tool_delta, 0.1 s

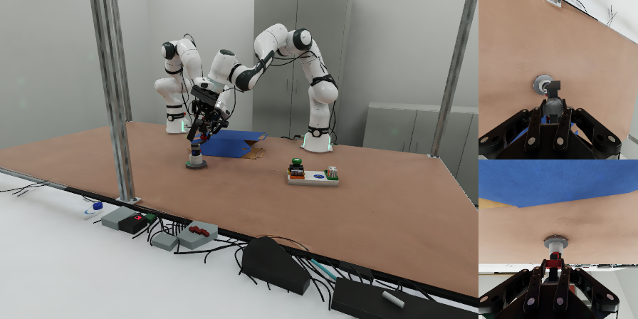R -181 360 1435, -27 66 -70, 93 0 -36, 37. L -193 264 1328, -40 91 12, -85 -42 30, 41. Camera 487, 0 32 95, 100 0 0

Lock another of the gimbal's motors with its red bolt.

R500500500500500500464 L503511501522499502460
